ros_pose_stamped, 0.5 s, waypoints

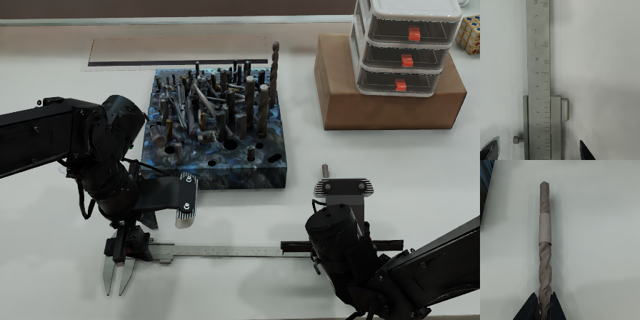R 352 -156 19, 83 -5 -55, -6 -100 0, 9. L 327 121 34, -2 -29 -96, -100 6 1, 55. Camera -124 13 718, 66 -4 -75, -5 -100 1
right_pose: {position: {x: 0.3517, y: -0.1558, z: 0.0194}, orientation: {x: 0.879, y: -0.026, z: 0.475, w: 0.017}}
right_gripper: {position: 0.0095}
left_pose: {position: {x: 0.3274, y: 0.1213, z: 0.0343}, orientation: {x: 0.679, y: -0.719, z: 0.099, w: 0.109}}
left_gripper: {position: 0.0547}

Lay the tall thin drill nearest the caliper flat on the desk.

right_pose: {position: {x: 0.3495, y: -0.1547, z: 0.0118}, orientation: {x: 0.878, y: -0.025, z: 0.478, w: 0.016}}
right_gripper: {position: 0.0000}
left_pose: {position: {x: 0.3270, y: 0.1140, z: 0.0179}, orientation: {x: 0.681, y: -0.718, z: 0.098, w: 0.111}}
left_gripper: {position: 0.0538}
